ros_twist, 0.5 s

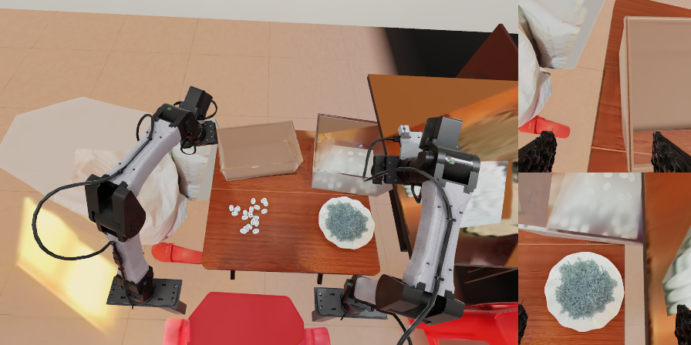R 280 -361 319, 48 -2 -88, -1 -100 2, 94. L 439 169 206, 46 -3 -89, 16 -98 11, 61. Camera -119 -21 953, 51 1 -86, 5 -100 2

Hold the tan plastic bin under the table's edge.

right_twist: {linear: {x: 0.000, y: 0.000, z: 0.000}, angular: {x: 0.00, y: 0.00, z: 0.00}}
right_gripper: {position: 0.094}
left_twist: {linear: {x: 0.031, y: -0.036, z: -0.065}, angular: {x: -0.02, y: -0.01, z: 0.04}}
left_gripper: {position: 0.060}
